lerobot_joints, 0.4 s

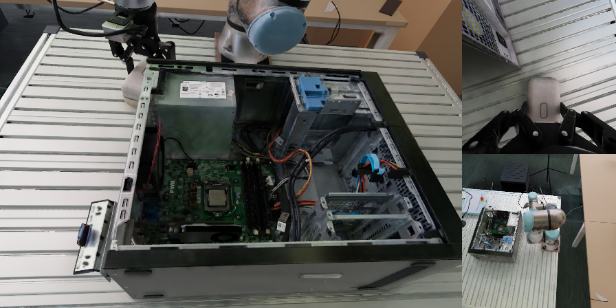R joints 11 -104 148 -135 -90 -239, 187 -248 48, 0 0 -100, -33 -95 0, 76. Camera 735 -123 484, -59 11 -80, 5 99 10
{"j1.pos": 11.4, "j2.pos": -103.5, "j3.pos": 148.1, "j4.pos": -135.2, "j5.pos": -89.8, "j6.pos": -239.5, "grip.pos": 86}

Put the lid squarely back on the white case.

{"j1.pos": 11.3, "j2.pos": -103.3, "j3.pos": 148.3, "j4.pos": -135.5, "j5.pos": -89.8, "j6.pos": -239.6, "grip.pos": 77}
